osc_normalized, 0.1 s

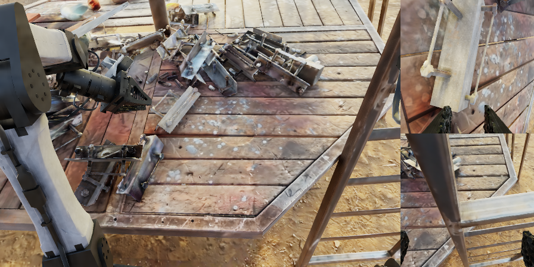R 272 -270 306, 83 2 -56, 1 -100 -2, 94. L 393 236 89, 30 -68 -67, -10 -72 68, 29. Camera -94 5 561, 64 13 -76, 12 -99 -7

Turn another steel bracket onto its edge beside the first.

[0.000, 0.000, 0.000, 0.000, 0.000, 0.000, -1.00, -0.056, 0.010, 0.022, 0.003, 0.027, 0.111, 0.38]
